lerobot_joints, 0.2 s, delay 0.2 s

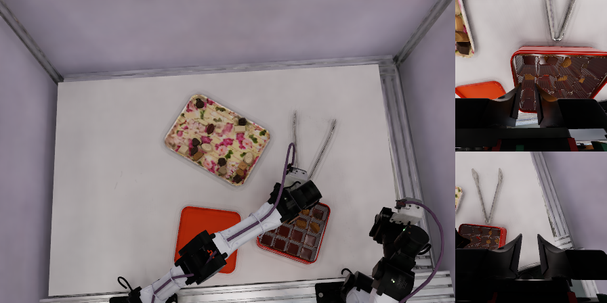R joints -33 32 41 -46 -13 -8, 191 -385 193, 78 -24 -58, -29 -96 0, 37. L joints -62 136 122 -64 -14 -36, 249 -109 63, 30 -6 -95, -39 -92 -7, 32. Camera 32 60 1455, 29 -2 -96, -7 -100 0
{"right_j1.pos": -32.6, "right_j2.pos": 32.4, "right_j3.pos": 41.5, "right_j4.pos": -45.6, "right_j5.pos": -12.5, "right_j6.pos": -8.2, "right_grip.pos": 39, "left_j1.pos": -61.6, "left_j2.pos": 135.8, "left_j3.pos": 121.8, "left_j4.pos": -64.3, "left_j5.pos": -13.9, "left_j6.pos": -36.1, "left_grip.pos": 34}

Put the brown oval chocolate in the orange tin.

{"right_j1.pos": -32.6, "right_j2.pos": 32.4, "right_j3.pos": 41.5, "right_j4.pos": -45.6, "right_j5.pos": -12.5, "right_j6.pos": -8.2, "right_grip.pos": 40, "left_j1.pos": -49.8, "left_j2.pos": 126.5, "left_j3.pos": 119.4, "left_j4.pos": -60.2, "left_j5.pos": -12.4, "left_j6.pos": -26.5, "left_grip.pos": 40}
